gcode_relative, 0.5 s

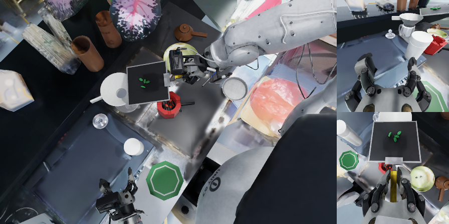R 389 -234 256, 52 47 -72, 67 -74 -1, 17. L 367 171 169, 83 -52 -19, -53 -85 0, 90. Camera 246 16 885, 14 -20 -97, -81 -58 0

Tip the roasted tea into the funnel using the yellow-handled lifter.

T1 G91 G1 X24.3 Y22.9 Z44.5 A-10.5 B11.3 C-1.4 S0.0
T2 G91 G1 X0.0 Y0.0 Z0.0 A0.0 B0.0 C0.0 S89.8
